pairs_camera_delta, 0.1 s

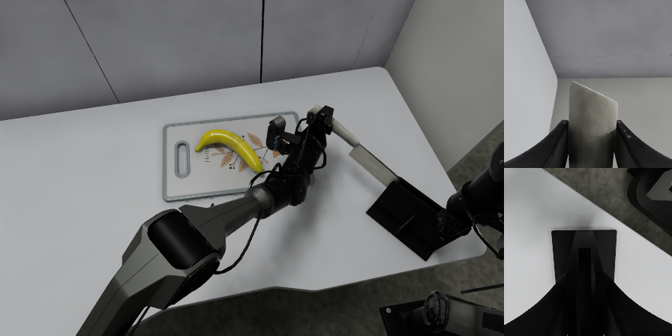R 386 115 631, 6 56 83, -72 60 -35, 20. L 162 -112 712, 46 -73 50, 5 -54 -84, 35. Camera 700, 0 -50 -87

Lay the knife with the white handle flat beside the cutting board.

R: position x=+0 y=+0 z=+0 grip=-20 | L: position x=-33 y=-45 z=-17 rotation rx=+1.6 ry=+0.1 rz=-0.6 grip=-35
